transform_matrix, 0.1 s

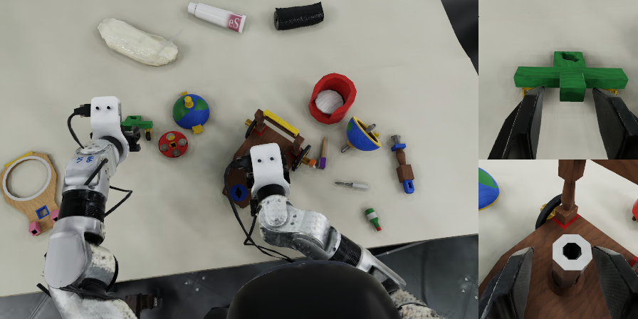R 351 -28 63, 91 -3 -41, 1 -100 9, 46. L 448 238 43, 71 -7 -70, -10 -100 1, 38. Camera 94 49 686, 37 -5 -93, -13 -99 0
right matrix: 0.416 0.014 0.909 0.351 0.092 -0.995 -0.026 -0.028 0.905 0.094 -0.415 0.063; gripper: 0.046
left matrix: 0.695 -0.098 0.712 0.448 -0.063 -0.995 -0.075 0.238 0.716 0.007 -0.698 0.043; gripper: 0.038

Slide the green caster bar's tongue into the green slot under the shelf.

right matrix: 0.418 0.002 0.908 0.353 0.089 -0.995 -0.039 -0.032 0.904 0.097 -0.416 0.062
left matrix: 0.698 -0.098 0.710 0.447 -0.069 -0.995 -0.070 0.237 0.713 0.000 -0.701 0.041; gripper: 0.036
